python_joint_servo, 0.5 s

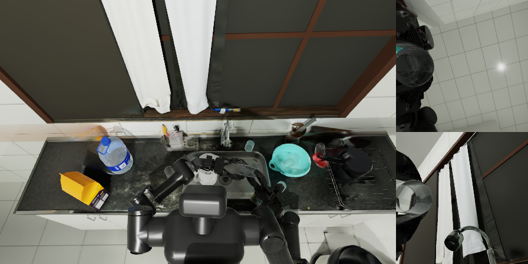R joints 33 -22 -23 -103 -115 60 50, 304 -259 285, 65 49 57, 33 50 -80, 51. L joints -29 18 -51 -105 22 3 -48, 303 -215 313, -22 -98 5, -94 20 -27, 52. Camera -113 4 1321, 54 1 -84, -1 -100 -2
right.servo_j([0.568, -0.377, -0.400, -1.794, -1.999, 1.051, 0.875])
right.gripper.move(0.051)
left.servo_j([-0.505, 0.318, -0.887, -1.840, 0.385, 0.047, -0.842])
left.gripper.move(0.052)

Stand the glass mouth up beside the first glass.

right.servo_j([0.590, -0.399, -0.419, -1.736, -1.905, 1.082, 1.010])
right.gripper.move(0.080)
left.servo_j([-0.510, 0.383, -0.869, -1.910, 0.434, 0.088, -0.834])
left.gripper.move(0.012)
